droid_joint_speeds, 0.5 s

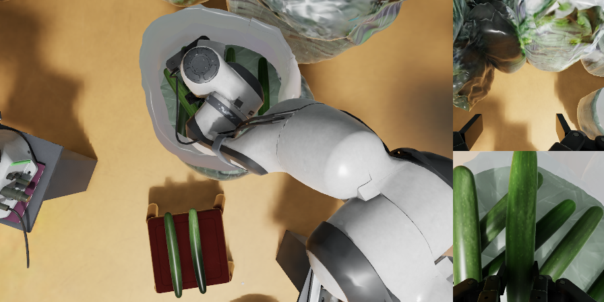R joints 51 45 5 -105 -19 151 15, 364 47 457, 10 -3 -99, 82 -57 10, 32. L joints 6 -62 5 -162 2 127 7, 350 536 888, 46 2 -89, 2 -100 -2, 88. Camera 169 -14 1431, 5 -4 -100, 35 -94 6

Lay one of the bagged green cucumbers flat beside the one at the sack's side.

[0.14, -0.12, -0.28, -0.22, 0.09, -0.07, 0.73, 1.00, 0.00, 0.00, 0.00, 0.00, 0.00, 0.00, 0.00, 0.00]
